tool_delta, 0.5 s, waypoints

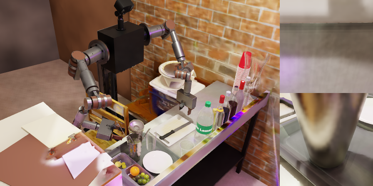R -115 1191 1289, 96 24 -13, -13 -1 -99, 72. L 322 1219 1562, 0 100 -1, -64 1 77, 72. Base. Camera 1283, 0 56 83, 100 0 0

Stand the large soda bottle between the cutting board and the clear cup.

R500500500500500500500 L534419446522531463500 B500500500
